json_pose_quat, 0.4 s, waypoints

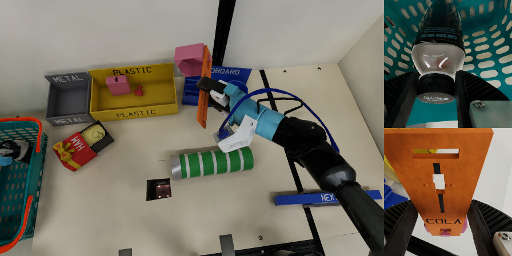R 413 -119 245, 72 64 -27, 3 36 93, 56. L 422 491 16, 53 -14 -84, 30 95 4, 39. Camera 114 -36 706, 41 -7 -91, -13 -99 2
{"right": {"position": [0.413, -0.119, 0.245], "rotation": [0.314, 0.233, 0.763, 0.514], "gripper": 0.056}, "left": {"position": [0.422, 0.491, 0.016], "rotation": [0.282, 0.153, 0.947, -0.026], "gripper": 0.039}}

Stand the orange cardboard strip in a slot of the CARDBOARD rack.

{"right": {"position": [0.412, -0.119, 0.245], "rotation": [0.314, 0.234, 0.763, 0.515], "gripper": 0.016}, "left": {"position": [0.417, 0.485, 0.007], "rotation": [0.279, 0.145, 0.948, -0.043], "gripper": 0.000}}
